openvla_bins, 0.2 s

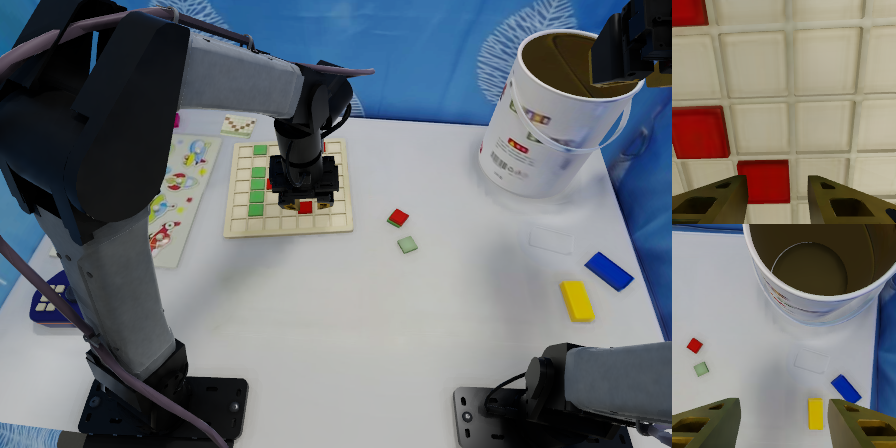R 293 -148 398, 2 13 99, 100 3 -2, 44. L -46 -35 665, 1 48 88, 100 -4 1, 28. Camera 554, -1 -55 -83

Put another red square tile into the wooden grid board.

128 128 128 128 128 128 122 130 120 122 134 131 126 84
